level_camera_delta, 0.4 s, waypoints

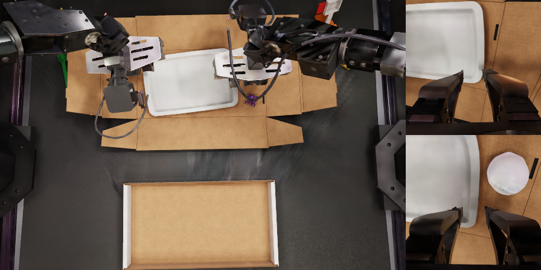R 79 673 194, -18 98 -2, 98 18 12, 26. L -126 661 221, 21 98 4, -97 21 -10, 26. Camera 717, 0 99 12, 100 0 0

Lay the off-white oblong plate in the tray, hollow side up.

R499498500500500500499 L494510496497499503499
